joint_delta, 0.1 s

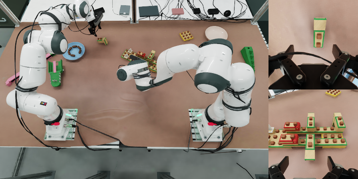R joints 80 27 -15 -114 -47 125 129, 362 -57 115, 61 -33 -72, -49 -87 -2, 88. L joints -12 53 1 -64 -13 116 102, 741 315 102, -5 -19 -98, -94 34 -2, 88. Camera -268 -27 1087, 42 2 -91, 0 -100 -2

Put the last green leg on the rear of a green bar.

R500500500500500500500501 L502486500466497505510501
